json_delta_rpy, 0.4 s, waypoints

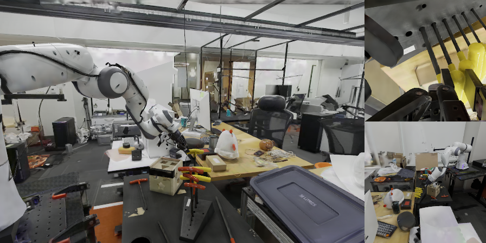R 802 274 161, 55 -23 -80, 64 74 22, 14. Camera 168 -567 562, 56 80 -20, 82 -58 0

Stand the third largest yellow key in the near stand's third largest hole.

{"arm": {"position": {"x": -36.2, "y": -11.7, "z": 111.6}, "rotation": {"roll": -0.4, "pitch": 0.7, "yaw": -0.3}, "grip": 0.00}}
